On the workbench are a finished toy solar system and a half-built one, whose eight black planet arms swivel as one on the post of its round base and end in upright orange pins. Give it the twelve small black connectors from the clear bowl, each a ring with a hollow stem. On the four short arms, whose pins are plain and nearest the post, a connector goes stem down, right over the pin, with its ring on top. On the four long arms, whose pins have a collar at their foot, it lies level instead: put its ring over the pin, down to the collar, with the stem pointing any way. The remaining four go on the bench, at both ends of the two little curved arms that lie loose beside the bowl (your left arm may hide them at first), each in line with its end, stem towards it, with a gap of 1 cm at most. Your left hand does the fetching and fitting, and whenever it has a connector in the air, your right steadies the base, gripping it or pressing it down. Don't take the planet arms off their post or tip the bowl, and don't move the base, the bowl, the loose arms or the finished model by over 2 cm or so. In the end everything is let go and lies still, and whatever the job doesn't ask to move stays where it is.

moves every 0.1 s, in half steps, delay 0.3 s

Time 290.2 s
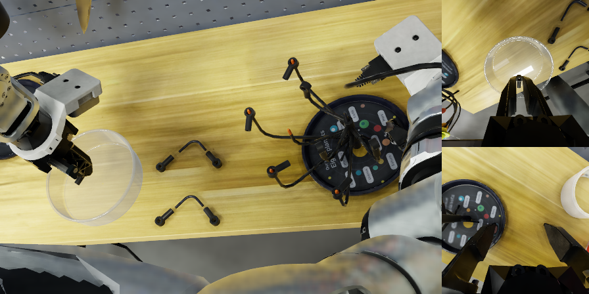C558 R503673338483587546589494544082e501606282 L402664331501600498577498436010e390593302

R507504495 L495504504501550502500
R507504495 L495504504501548502500
R507504495 L495504504503550501500
R507504495 L495504504503550503500
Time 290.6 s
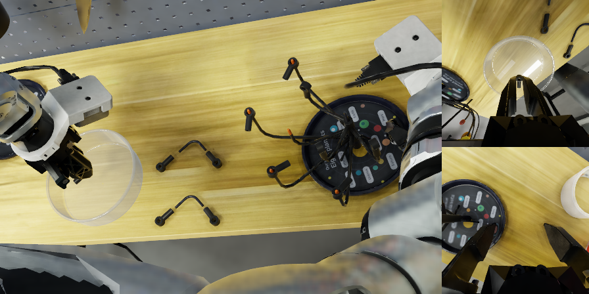C558 R503673338483587546589494544082e501606282 L402665331501600498555498416010e390591302

R507504495 L495504504503550501500
R507504495 L498504505501550502500
R507504495 L496502506501544502500
R507504495 L492502507501540504500
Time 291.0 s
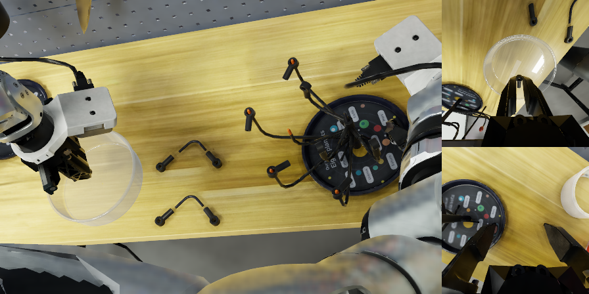C558 R503673338483587546589494544082e501606282 L402665332501600499528498404010e389590303

R507504495 L493502505501530504500
R507504495 L491500505503520503500
R507504495 L491506505501510502500
R507504495 L493512505
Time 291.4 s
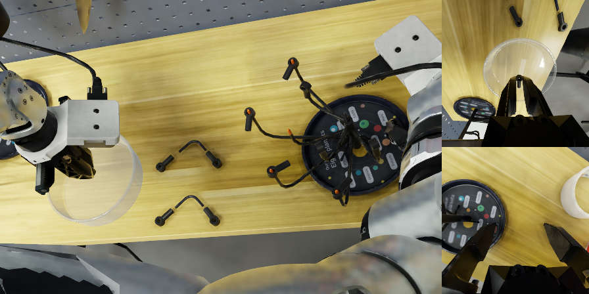C558 R503673338483587546589494544082e501606282 L402666332501600498504498400010e389589303

R507504495 L495522504
R507504495 L494524502
R507504495 L491522504
R507504495 L491514504
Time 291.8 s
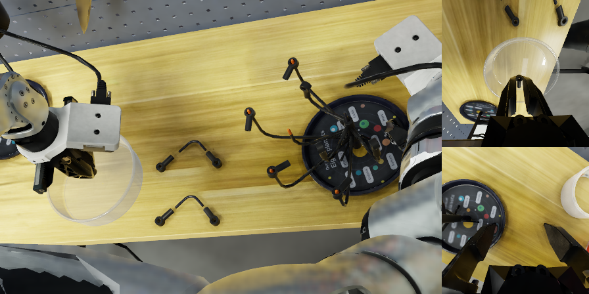C558 R503673338483587546589494544082e501606282 L402667332502600498500498400010e390590303

R507504495 L490514502
R507504495 L492516501501500504490
R507504495 L492520501501500504504
R507504495 L493514503
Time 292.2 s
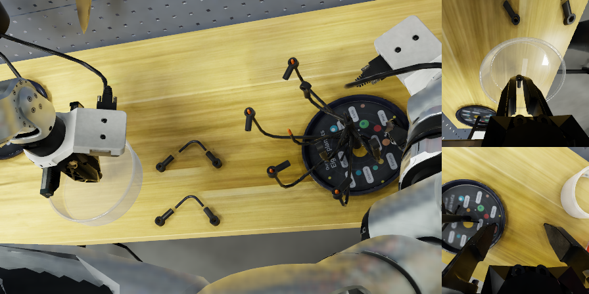C558 R503673338483587546589494544082e501606282 L402670332502600498500498400010e391592303

R507504495 L490510502
R507504495 L492506501
R507504495 L494506500
R507504495 L494504500
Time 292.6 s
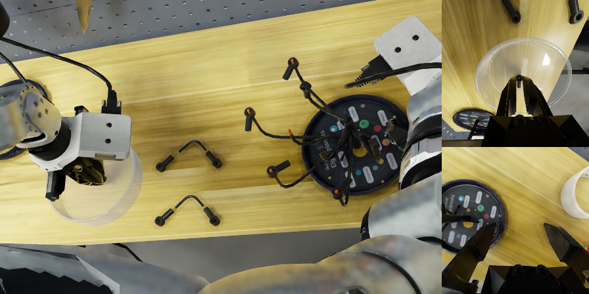C558 R503673338483587546589494544082e501606282 L402672332501600499500499400010e393594303

R507504495 L492504501
R507504495 L492504501501502502490
R507504495 L492502501501500502504
R507504495 L496502500
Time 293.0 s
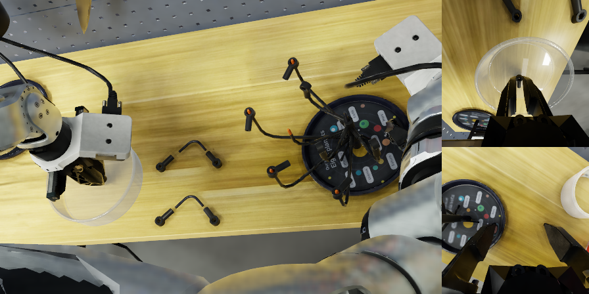C558 R503673338483587546589494544082e501606282 L402673332501600499500499400010e393594303

R507504495
R507504495
R507504495 L498500501501500502514
R507504495 L500500500500500500514
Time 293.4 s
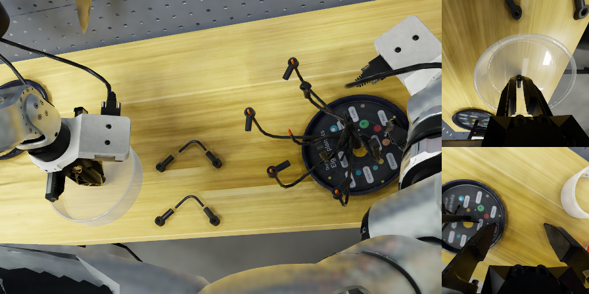C558 R503673338483587546589494544082e501606282 L402673332501600499500499400010e393594303

R507504495 L500500500500500500510
R507504495
R507504495
R507504495
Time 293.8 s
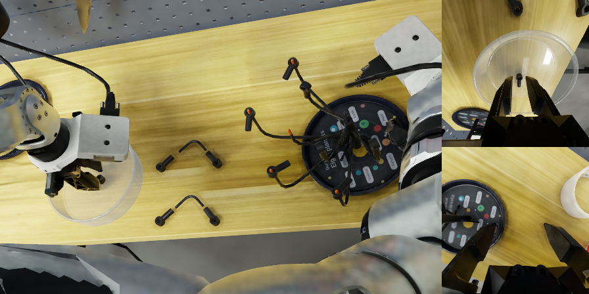C558 R503673338483587546589494544082e501606282 L401673332500600499500499400023e393594303

R507504495
R507504495 L502494499
R507504495 L502488499
R507504495 L500472500
R507504495 L501458502501500502500
R507504495 L504456500499500509500
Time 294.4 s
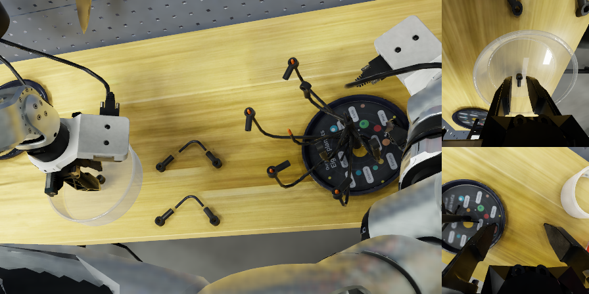C558 R503673338483587546589494544082e501606282 L401673332500600499500499400023e392593303

R507504495 L504458500499500515500
R507504495 L501472497498500529500
R507504495 L495482498499498537500
R507504495 L494490500500498545500
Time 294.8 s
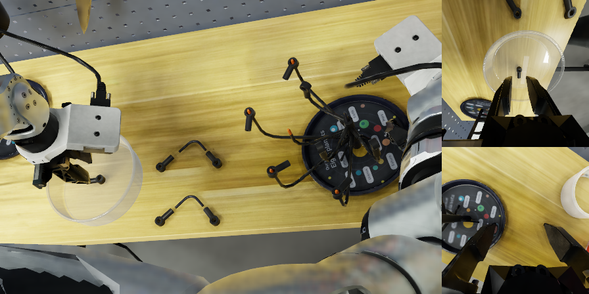C558 R503673338483587546589494544082e501606282 L402666333496600499499499400023e391590304

R507504495 L494492500499498548500
R507504495 L486490503499498548500
R507504495 L486490503499498543500
R507504495 L482490505502496533500
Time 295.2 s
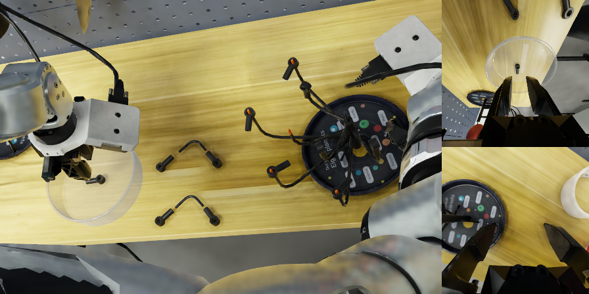C558 R503673338483587546589494544082e501606282 L403664332474596498498497400023e396590307

R507504495 L485494506503496525500
R507504495 L489498506504498511500
R507504495 L497502508506502504500
R507504495 L497502508507502502500
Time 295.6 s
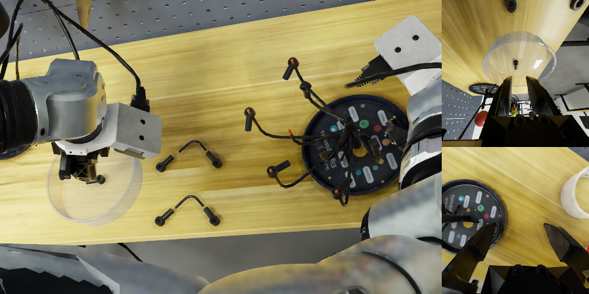C558 R503673338483587546589494544082e501606282 L402663331455589496500496400023e404592310

R507504495 L498502507506502500500
R507504495 L500500506
R507504495 L500498506
R507504495 L500498504
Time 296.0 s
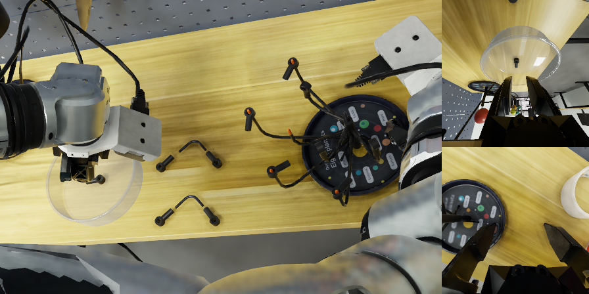C558 R503673338483587546589494544082e501606282 L401664332453588498500498400023e405593310

R507504495 L500498504
R507504495 L500498504
R507504495
R507504495
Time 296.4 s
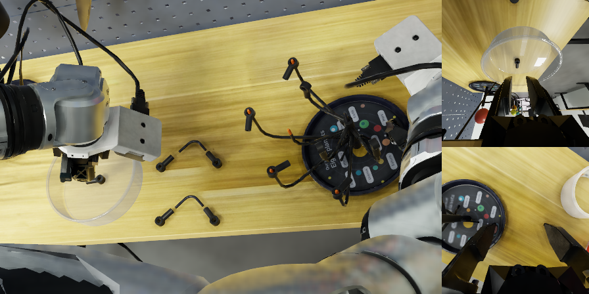C558 R503673338483587546589494544082e501606282 L401664332454589499499499400023e405594310

R507504495
R507504495
R507504495
R507504495 L503504501
R507504495 L503510501501498502500
R507504495 L502524499
R507504495 L502536499498496501500
R507504495 L498538501
R507504495 L496534501
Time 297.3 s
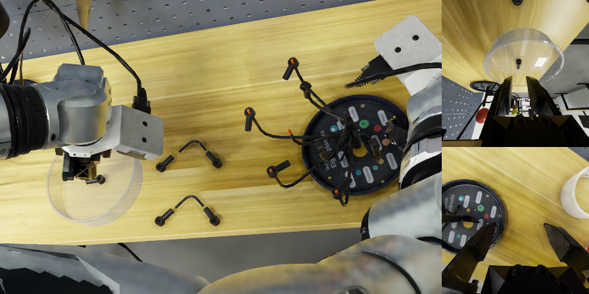C558 R503673338483587546589494544082e501606282 L402665332453588500500499400023e406595309

R507504495 L497526499
R507504495 L497520499
R507504495 L499512498
R507504495 L499508498
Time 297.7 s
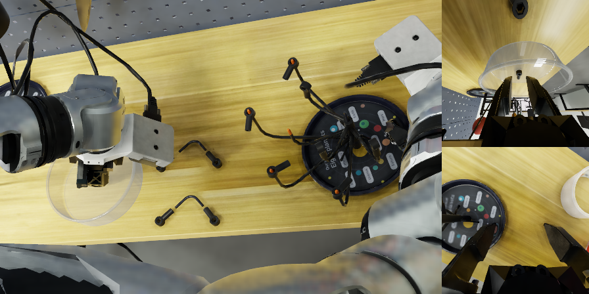C558 R503673338483587546589494544082e501606282 L402671333453588499501499400023e410599307

R507504495 L499506496
R507504495 L500504496
R507504495 L500504496
R507504495 L500502496
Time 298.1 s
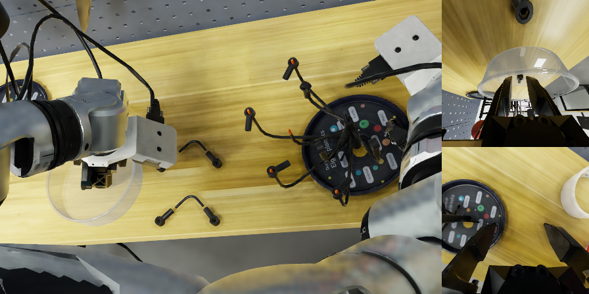C558 R503673338483587546589494544082e501606282 L402673333453588499501500400023e412600307

R507504495 L499502496498500501483
R507504495 L500502496498500501483
R507504495 L499502498500500500492
R507504495
